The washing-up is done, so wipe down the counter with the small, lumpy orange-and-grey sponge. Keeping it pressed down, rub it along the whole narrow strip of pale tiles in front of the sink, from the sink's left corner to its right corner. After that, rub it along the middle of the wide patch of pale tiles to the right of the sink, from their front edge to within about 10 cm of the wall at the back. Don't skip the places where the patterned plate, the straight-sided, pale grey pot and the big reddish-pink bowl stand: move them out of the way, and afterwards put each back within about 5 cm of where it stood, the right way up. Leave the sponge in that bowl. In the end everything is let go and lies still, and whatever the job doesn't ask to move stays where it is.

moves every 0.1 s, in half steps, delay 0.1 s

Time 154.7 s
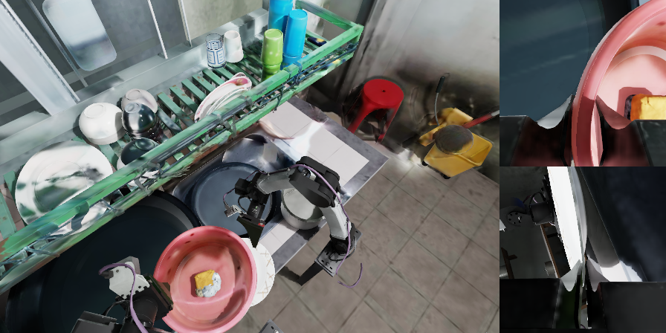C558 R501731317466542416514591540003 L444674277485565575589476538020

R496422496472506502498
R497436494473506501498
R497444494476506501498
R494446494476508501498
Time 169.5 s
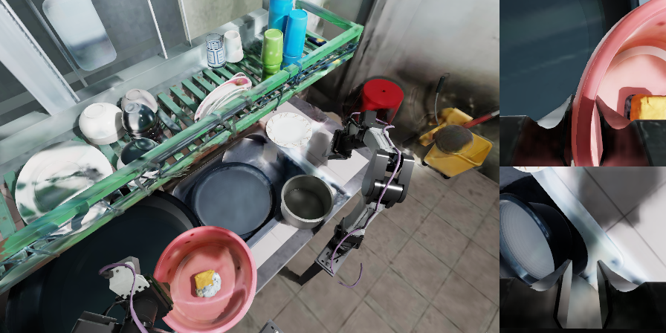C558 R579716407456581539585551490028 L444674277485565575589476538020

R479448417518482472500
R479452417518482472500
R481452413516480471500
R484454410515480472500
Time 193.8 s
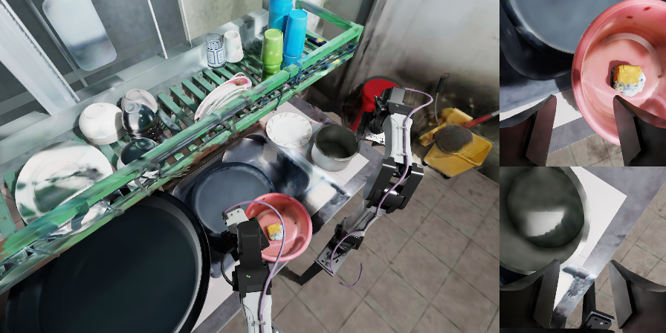C558 R612693410512588546594504467055 L496702318483567572590480539062

R489464469 L513448482507502496500
R489464469 L513452485507502496500
R489464469 L512456489507502496500
R489462469 L513460493507502496500
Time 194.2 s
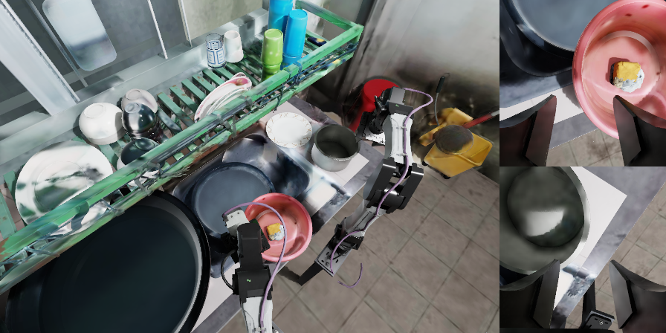C558 R612693409512588546594504467055 L497701316483567572590480539062

R489464469 L511460495507502496500
R489464469 L511460497509502497500
R489462469 L511458497509502497500
R489462469 L511458497510502496500
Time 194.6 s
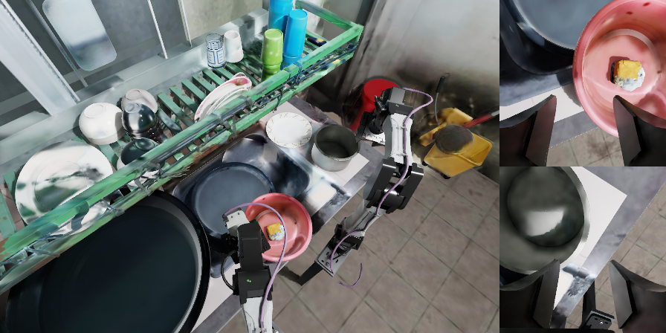C558 R612693409512588546594504467055 L497701315483567572590480539062

R489462469 L510458496510502496500
R489462469 L510458496510502496500
R489462469 L510458496510502496500
R491466473 L510460496509502495500
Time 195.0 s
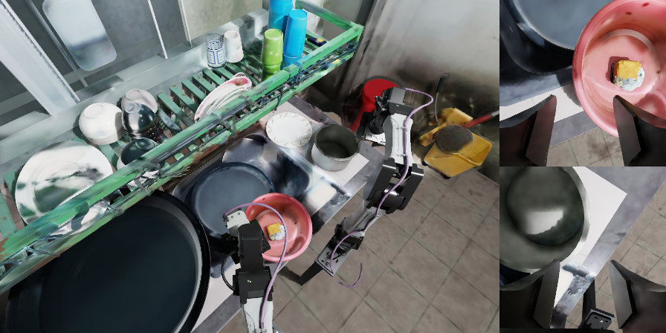C558 R612692408512588546594504467055 L497700315483567572590480539062

R493478481 L511462497507502496500
R496496490 L510466499507502496500
R497506494496498498500 L510474499504502496500
R499508496 L509478497504502496500
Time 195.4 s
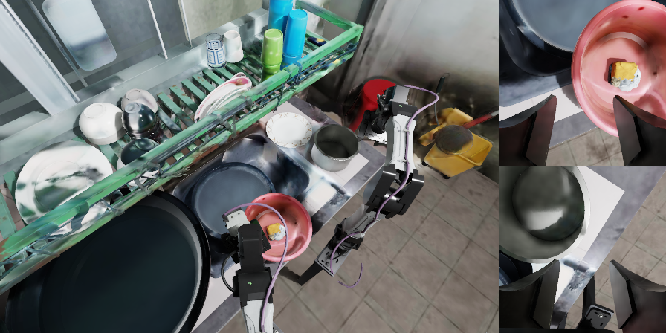C558 R611688406513587548594504467055 L497698315483566573590480539062

R499508496 L509476497504502496500
R499508496 L510476499504502496500
R499508496 L510476499504502496500
R499508496 L510476499504502496500
R499508496 L510476499504502496500
R499508496 L510476499504502496500
R500508497 L508480500506502497500
R500506497 L507488499
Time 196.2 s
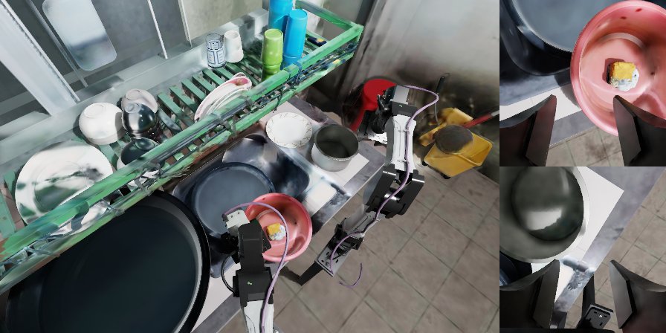C558 R611688406513587548594503467055 L497697315483565574589479539062

R499508496 L506496497
R499506496 L504500499
R499508496 L504500499
R497506497 L504500499
R497508497 L504500499
R497506497 L504500499
R497506497 L504500499
R497508497
R497506497
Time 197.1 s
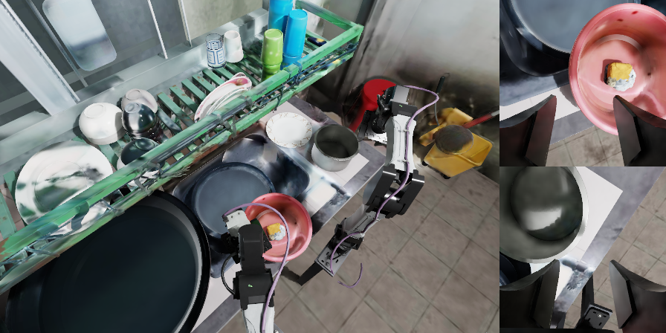C558 R612688406514587548594503467055 L498695315483564575589478539062

R497508497
R497506497
R497506497
R497506497
R497506497
R497506497
R497506497
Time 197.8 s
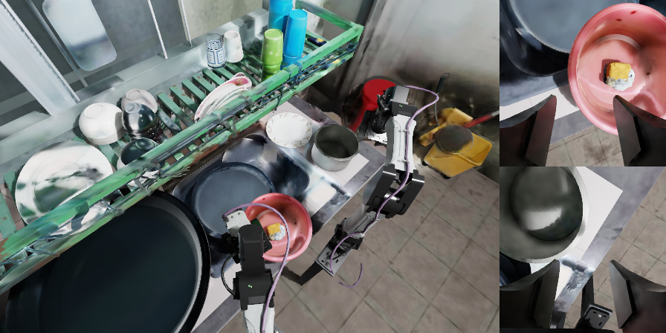C558 R612688406514587547594503467055 L498695315484564575590478538062

R499506499
R499506499
R499506499
R499506499
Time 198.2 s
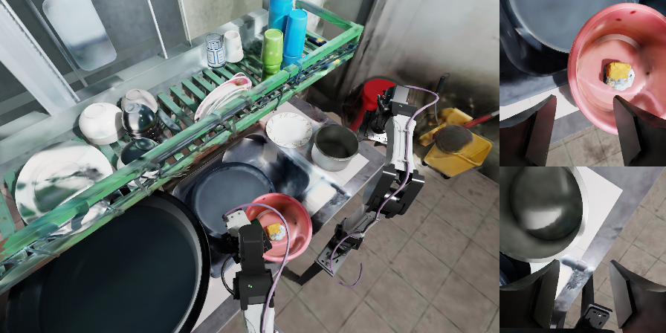C558 R612688406514587547594503467055 L498695315484564575590477538062

R499506499
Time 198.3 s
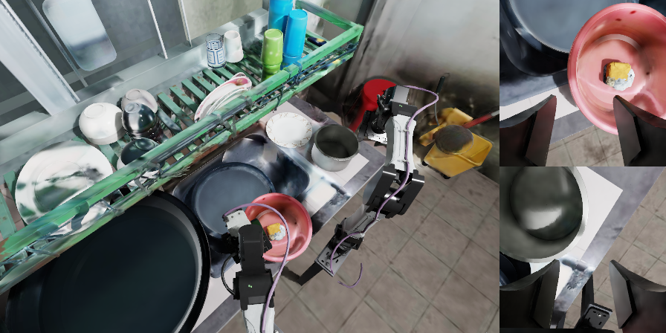C558 R612688406514587547594503467055 L498695315484564575590477538062

done
